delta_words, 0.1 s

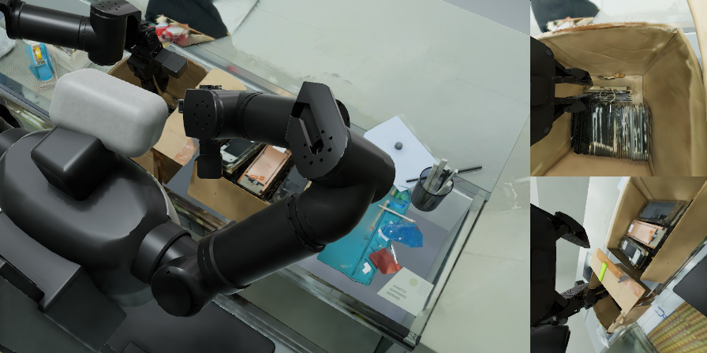R -120 912 713, -9 75 65, -100 -8 -4, 83. L -294 1115 916, 5 100 7, -54 9 -83, 17. Camera 1216, 0 87 50, 100 0 0

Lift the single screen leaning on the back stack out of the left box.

R right 0 tipaway 0 open 1 L left 1 down 2 near 1 tipaway 0 open 1
